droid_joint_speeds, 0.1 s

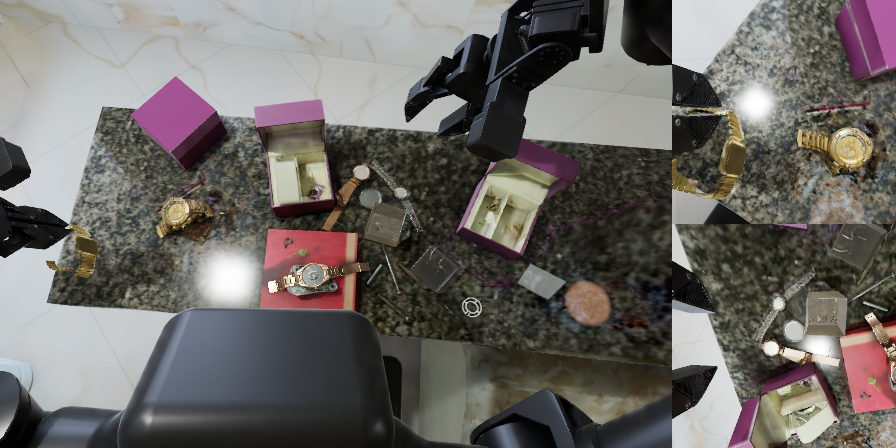R joints 37 -142 -34 -88 -16 -50 43, 462 -153 190, 9 33 -94, 19 92 34, 49. L joints -62 122 -53 -145 55 54 -47, 259 405 118, 18 -14 -97, -81 -58 -7, 7. Camera 113 -52 761, 29 4 -96, 9 -100 -1

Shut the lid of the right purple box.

[0.08, -0.04, 0.39, 0.92, -0.33, -0.66, 0.84, 0.52, 0.00, 0.00, 0.00, 0.00, 0.00, 0.00, 0.00, 1.00]
